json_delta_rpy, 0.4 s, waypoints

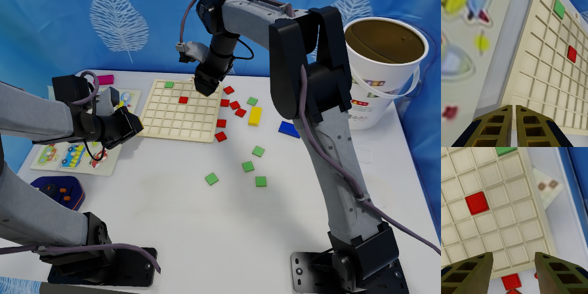R 455 52 47, 10 31 -94, 92 -40 -3, 42. L 328 232 20, 58 -33 -74, 20 -83 52, 2. Camera -79 -21 555, 55 5 -84, 4 -100 -4

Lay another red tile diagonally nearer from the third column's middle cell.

{"right": {"position": {"x": -19.4, "y": -34.7, "z": 4.5}, "rotation": {"roll": -4.6, "pitch": 0.6, "yaw": 12.4}}, "left": {"position": {"x": -2.5, "y": 0.6, "z": -3.9}, "rotation": {"roll": 0.3, "pitch": 0.9, "yaw": 0.2}}}
